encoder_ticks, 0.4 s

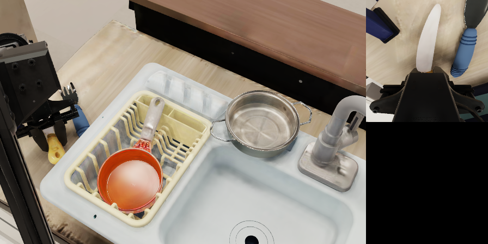R joints 49 31 8 0 67 -6, 215 239 26, -16 -23 -96, 82 -57 0, 19. Camera -21 -126 614, 50 29 -82, 49 -87 0
2611,2400,2138,2047,2806,1978,19

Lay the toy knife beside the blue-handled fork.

2615,2419,2143,2048,2793,1976,0
